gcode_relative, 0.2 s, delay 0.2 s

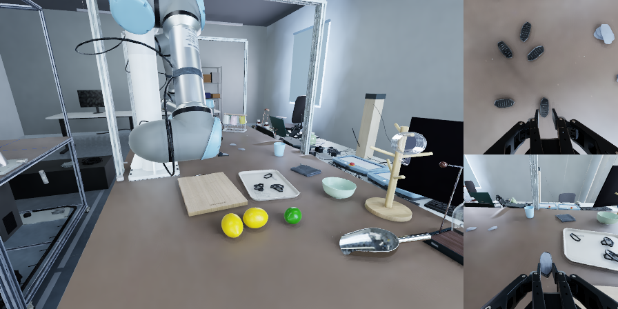R 336 -142 106, 78 7 -62, 9 -100 0, 29. L 360 224 45, 0 0 -100, 96 -29 0, 33. Camera 49 -1247 464, 29 91 -31, 95 -31 0

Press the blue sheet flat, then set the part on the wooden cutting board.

T1 G91 G1 X-21.9 Y-47.3 Z-11.8 A-0.6 B-0.4 C-4.2 S0.0
T2 G91 G1 X0.0 Y0.0 Z0.0 A0.0 B0.0 C0.0 S33.8
